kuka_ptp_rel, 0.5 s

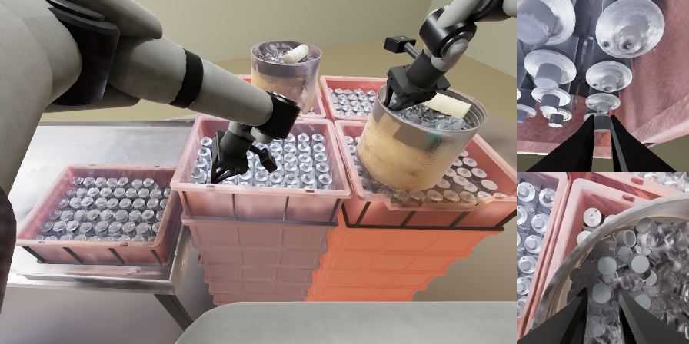R joints -91 43 -82 -71 104 56 4, 565 -237 1128, 35 9 -93, 26 -96 1, 25. L joints -86 17 -99 -87 7 73 -72, 464 160 1009, -9 50 -86, -99 -17 1, 13. Torso joints 709. Base. Camera 65 62 1432, 70 0 -71, 0 -100 0

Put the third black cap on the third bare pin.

R: PTP_REL {A1 -0.52, A2 -0.79, A3 -1.80, A4 0.83, A5 0.48, A6 -1.26, A7 -0.80}
R: GRIP(26.8)
L: PTP_REL {A1 -0.40, A2 -0.49, A3 -1.11, A4 0.68, A5 3.53, A6 -0.13, A7 2.48}
L: GRIP(8.3)
